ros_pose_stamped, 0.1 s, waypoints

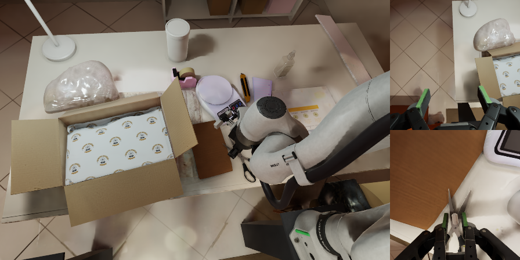R 324 -273 22, -1 0 -100, 64 -77 -1, 30. L 352 542 412, 49 1 -87, 1 -100 0, 91. Camera 109 -14 809, 37 -13 -92, -16 -98 8
right_pose: {position: {x: 0.3241, y: -0.2734, z: 0.0216}, orientation: {x: -0.940, y: -0.342, z: 0.003, w: 0.002}}
right_gripper: {position: 0.0298}
left_pose: {position: {x: 0.3524, y: 0.5415, z: 0.4118}, orientation: {x: -0.968, y: -0.004, z: -0.251, w: 0.003}}
left_gripper: {position: 0.0907}

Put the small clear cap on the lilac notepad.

right_pose: {position: {x: 0.3244, y: -0.2738, z: 0.0238}, orientation: {x: -0.939, y: -0.344, z: 0.000, w: 0.000}}
right_gripper: {position: 0.0301}
